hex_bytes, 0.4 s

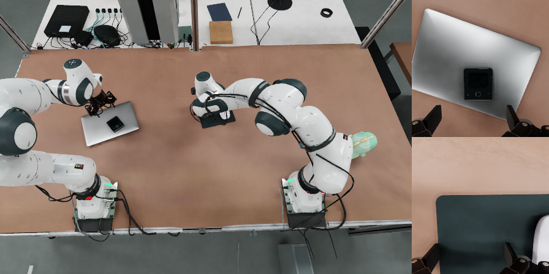R 11 1208 734, 4 100 1, 97 -5 26, 90. L -517 1049 655, 0 100 0, 74 0 67, 89. Camera 1208, 1 90 44, 100 -1 0

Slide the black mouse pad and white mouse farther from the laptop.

8048F580D80080080000C800800800800800800000
